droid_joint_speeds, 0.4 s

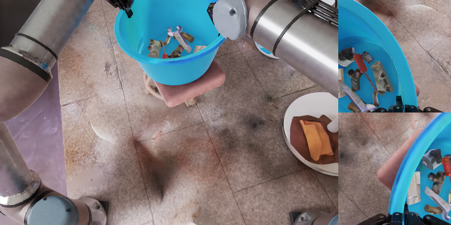R joints -50 -99 -83 -76 93 60, 546 -85 351, 14 17 -98, 32 93 21, 4. L joints 71 -64 58 -83 -102 0, 659 232 348, -8 -20 -98, 32 92 -21, 4. Camera -2 -11 874, 45 13 -88, 6 -99 -11

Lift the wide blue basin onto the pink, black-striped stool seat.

[0.00, 0.00, -0.02, 0.02, 0.00, 0.00, 1.00, 0.00, 0.00, 0.02, -0.02, 0.00, 0.00, 1.00]
